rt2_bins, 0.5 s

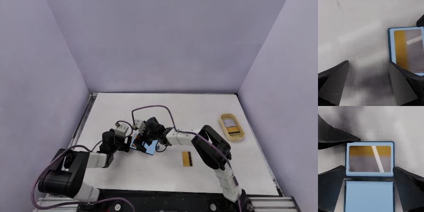R 334 136 30, 24 77 -59, 95 -32 -2, 91. L 342 240 24, 81 -26 -52, -35 -93 -9, 81. Camera -121 20 857, 66 1 -75, 0 -100 -1

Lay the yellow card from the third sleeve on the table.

0 128 128 125 128 128 128 0 128 128 126 128 129 128 28
